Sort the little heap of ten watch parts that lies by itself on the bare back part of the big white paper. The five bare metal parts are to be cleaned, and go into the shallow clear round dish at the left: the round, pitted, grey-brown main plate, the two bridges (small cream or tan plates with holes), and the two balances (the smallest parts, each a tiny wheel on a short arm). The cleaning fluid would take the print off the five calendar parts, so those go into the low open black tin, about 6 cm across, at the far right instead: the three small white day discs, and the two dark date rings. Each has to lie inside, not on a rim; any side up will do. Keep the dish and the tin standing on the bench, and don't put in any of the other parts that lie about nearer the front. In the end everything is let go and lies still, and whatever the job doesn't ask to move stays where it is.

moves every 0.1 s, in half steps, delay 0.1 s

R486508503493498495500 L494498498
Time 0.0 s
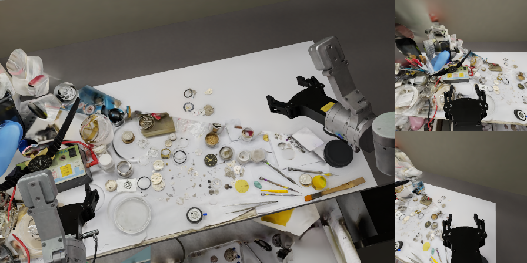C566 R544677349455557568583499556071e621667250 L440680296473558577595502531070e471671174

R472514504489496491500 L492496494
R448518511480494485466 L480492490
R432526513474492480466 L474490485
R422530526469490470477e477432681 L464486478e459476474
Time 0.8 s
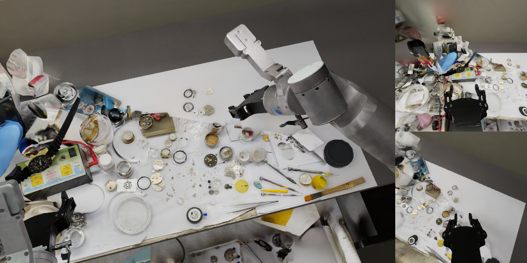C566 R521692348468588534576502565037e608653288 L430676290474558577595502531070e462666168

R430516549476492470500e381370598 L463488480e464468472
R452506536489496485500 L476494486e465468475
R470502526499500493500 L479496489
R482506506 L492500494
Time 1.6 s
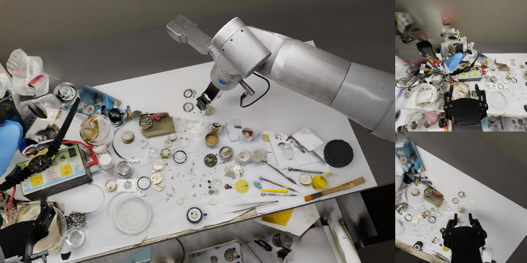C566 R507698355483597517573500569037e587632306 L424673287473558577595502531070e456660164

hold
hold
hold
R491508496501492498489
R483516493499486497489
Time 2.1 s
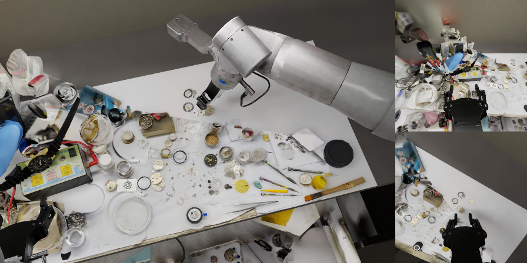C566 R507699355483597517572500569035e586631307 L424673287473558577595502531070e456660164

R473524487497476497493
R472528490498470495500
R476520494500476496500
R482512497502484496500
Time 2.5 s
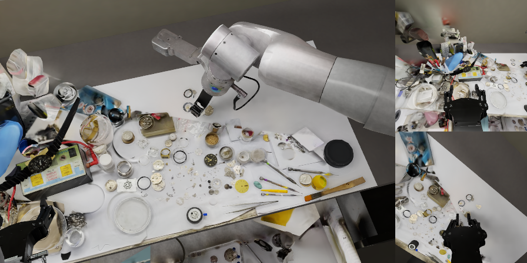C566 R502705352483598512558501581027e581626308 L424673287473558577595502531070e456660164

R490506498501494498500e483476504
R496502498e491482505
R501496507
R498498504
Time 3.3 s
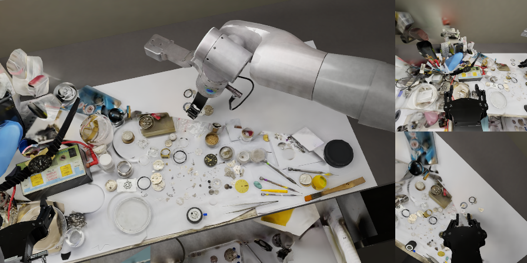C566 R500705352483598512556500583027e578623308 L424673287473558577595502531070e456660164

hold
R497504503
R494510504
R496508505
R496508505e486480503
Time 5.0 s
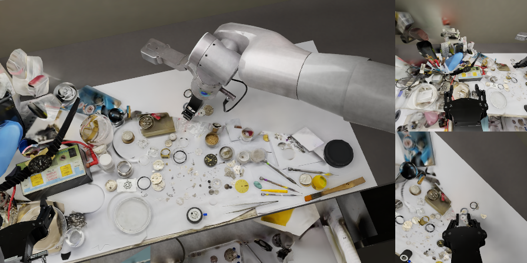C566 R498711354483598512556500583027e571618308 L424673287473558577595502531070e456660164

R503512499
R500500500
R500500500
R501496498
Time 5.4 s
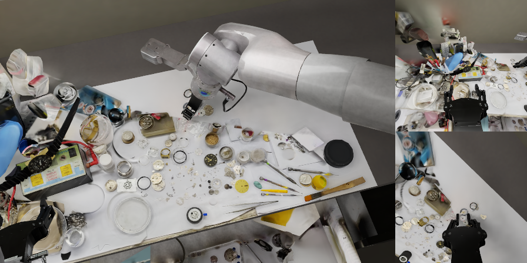C566 R498712354482598512556500583026e571619307 L424673287473558577595502531070e456660164

hold
hold
hold
hold
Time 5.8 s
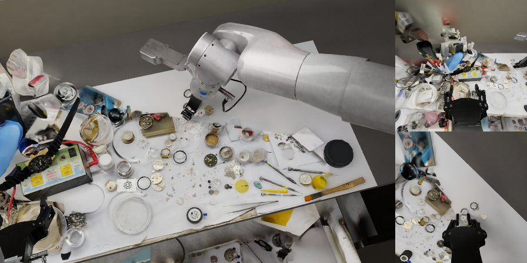C566 R498711354483598512556500583026e571618307 L424673287473558577595502531070e456660164

hold
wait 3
R501498498
R502498496
R500500496
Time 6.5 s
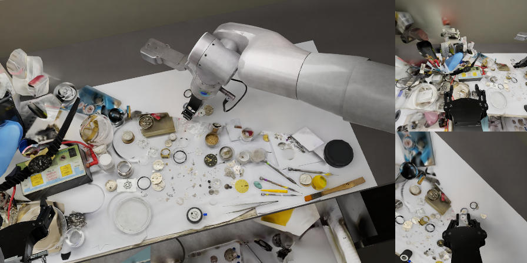C566 R498711354483598512556500583026e571618308 L424673287473558577595502531070e456660164

R502504496
R502508496e499490502
R503512497e499488502
R504510500
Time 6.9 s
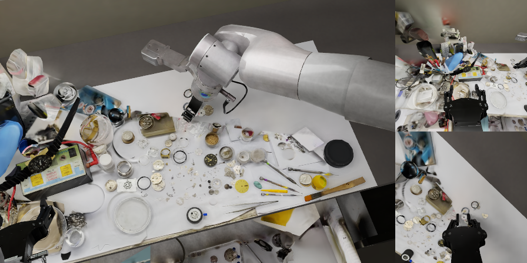C566 R498712353482598511557501582026e571618308 L424673287473558577595502531070e456660164

R503510497503498499474
R503512497501498498474
R503510497500500500486
R505508498500500500488
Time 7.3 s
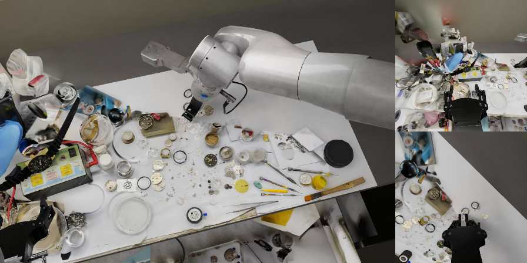C566 R498712353482598512556500583013e571617308 L424673287473558577595502531070e456660164

R503498499500500500488
R501488503499500497488
R502472501e503474508
R503460499
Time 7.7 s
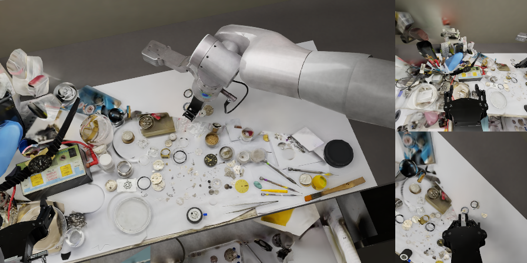C566 R498710353483598511557501582013e573615309 L424673287473558577595502531070e456660164

R516458498
R525458493
R520468493
R512476496e520468508
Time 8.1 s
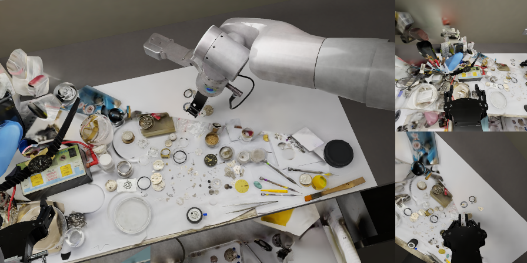C566 R501703352483598512556500583013e577610311 L424673287473558577595502531070e456660164

R508490497e507476505
R505494504
hold
hold
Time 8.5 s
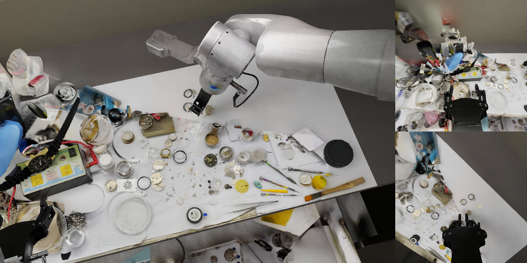C566 R502701351483598512556500583013e579607312 L424673287473558577595502531070e456660164

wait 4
R512490496
R523480492
R548476488
R567476480
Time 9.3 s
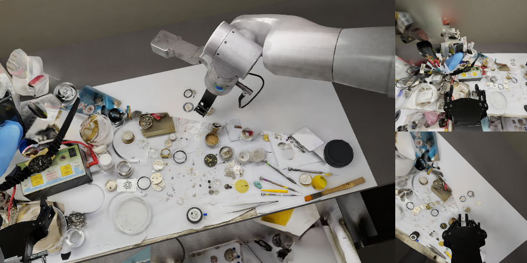C566 R506699349483598512556500583013e584605313 L424673287473558577595502531070e456660164

R593484474
R609490467e614468497
R621498464e619472489
R622496466
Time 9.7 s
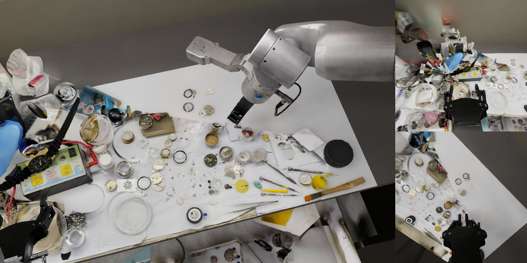C566 R524696343483598512556500583013e604600313 L424673287473558577595502531070e456660164

R620496466
R621498464
R622500462
R620500461
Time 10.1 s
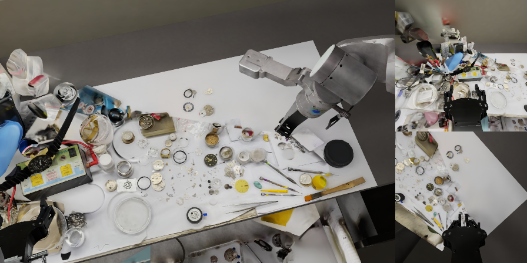C566 R548696336483598512555499583013e627598307 L424673287473558577595502531070e456660164

R618502460
R616506461
R596518466
R579528472
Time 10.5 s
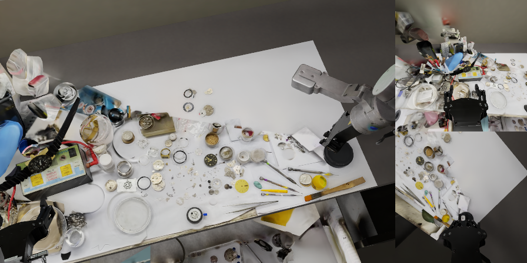C566 R570697329483598512555499583013e646598294 L424673287473558577595502531070e456660164

R552528478
R537526485
R516514492
R509508495
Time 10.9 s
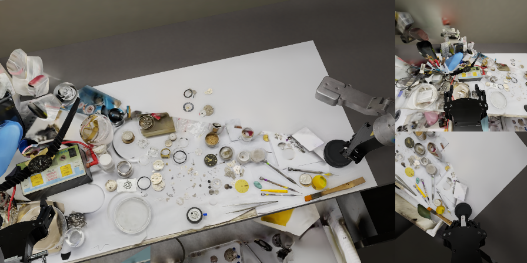C566 R580702325483598512556500583013e653599287 L424673287473558577595502531070e456660164

hold
hold
R499508497
R498514495
R500516496
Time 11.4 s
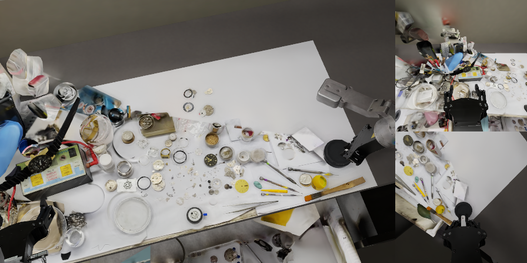C566 R580703325483598512556500583013e653599287 L424673287473558577595502531070e456660164

R499516497
R500510500500500500514
R501506498500500500512
R502502501500500500509
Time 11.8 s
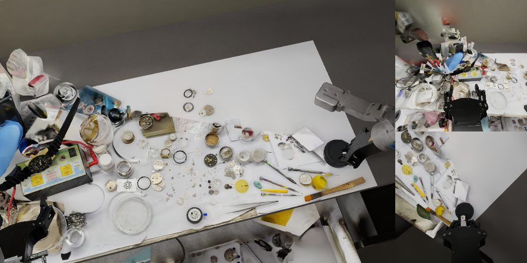C566 R580705324482598512556500583018e652600287 L424673287473558577595502531070e456660164

hold
hold
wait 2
R494486504
R488472508500498500500
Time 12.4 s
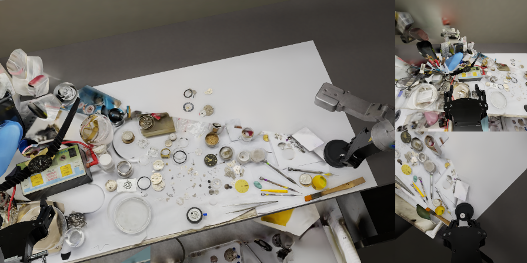C566 R580705324483598511556500583023e652600288 L424673287473558577595502531070e456660164

R463454526503490503500
R442448534503486508500
R414462555505482509500
R399478566505478509500
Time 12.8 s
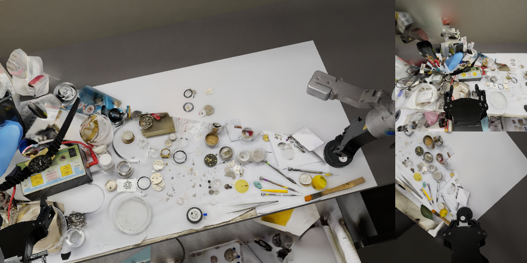C566 R572698329479597510551502586023e648598291 L424673287473558577595502531070e456660164

R386488570507476509500
R386494570507476509500
R388498566505476509500
R388500566503478508500
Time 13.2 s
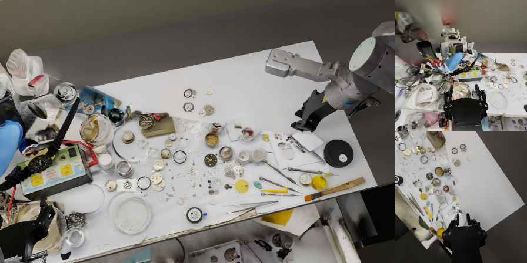C566 R552696342471595509536502593023e633597304 L424673287473558577595502531070e456660164

R385498567503478508500
R385498567505476509500e396524537
R387504563505478509500e393532527
R389514558502480510500
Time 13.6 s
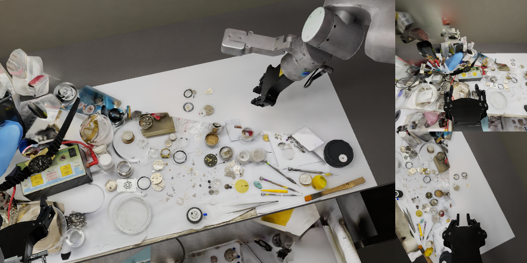C566 R530696356464593507521501598023e612600312 L424673287473558577595502531070e456660164

R409528547502482505500
R428538537503486503500
R455542520502492501500
R471536512
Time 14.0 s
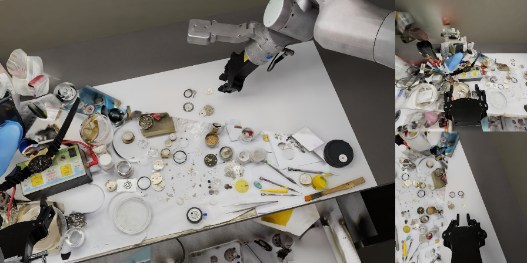C566 R514700366459591504510500600023e593606314 L424673287473558577595502531070e456660164

R486520503
R492508499
R496502498
R496500498
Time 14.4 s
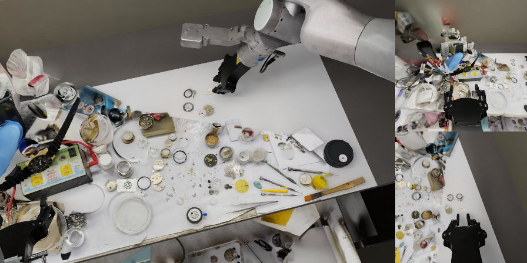C566 R512704367460591504509500600023e588609313 L424673287473558577595502531070e456660164

R497500497
R497500497
R496500498
hold
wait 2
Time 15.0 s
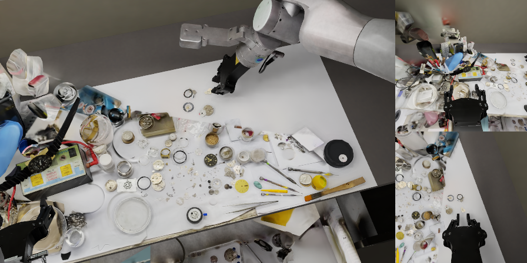C566 R511704367460591504509500600023e587610313 L424673287473558577595502531070e456660164

hold
R494508500
R487514501
R478522500
R476526501
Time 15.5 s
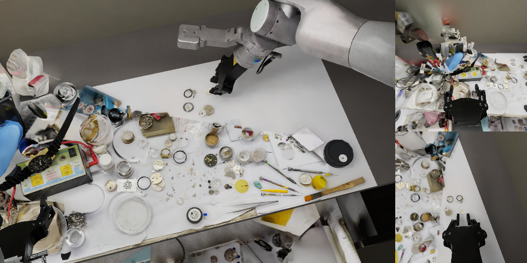C566 R509706367460591504509500600023e585611313 L424673287473558577595502531070e456660164

R481526499
R487524499
R494516500
R498512499
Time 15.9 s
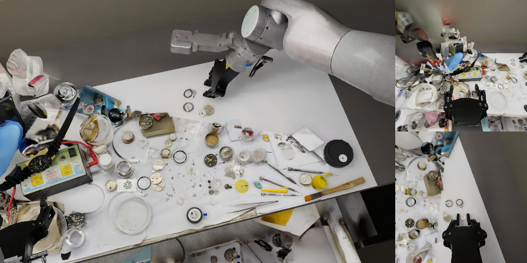C566 R506710368460591504509500600023e580615311 L424673287473558577595502531070e456660164

R501508498
R502508496
R502508496
R502510494
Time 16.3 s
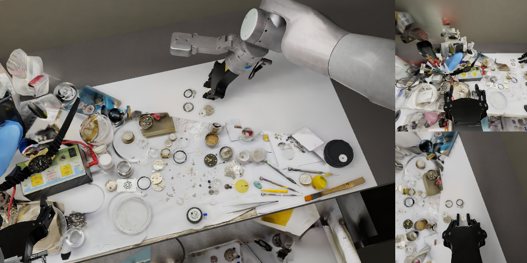C566 R506711367460591504509499600023e579616310 L424673287473558577595502531070e456660164

R502510494500500500477
R502512494498500499477
R503510493498500499488
R502510494498500499488
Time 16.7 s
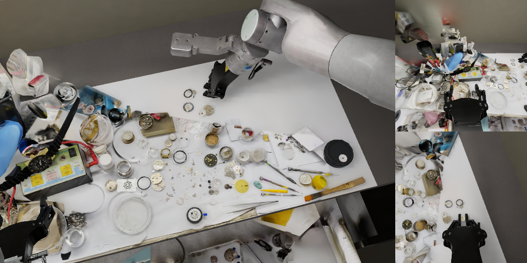C566 R506712368459591504509499600013e579616310 L424673287473558577595502531070e456660164

R502500496498500499488
R500488500
R503474497
R507460499
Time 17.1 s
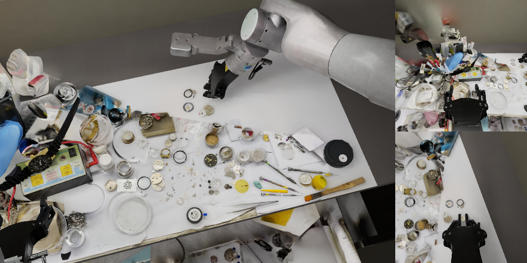C566 R506711367460591503509500600014e580615311 L424673287473558577595502531070e456660164

R514454497
R518450494
R517462496
R512472498
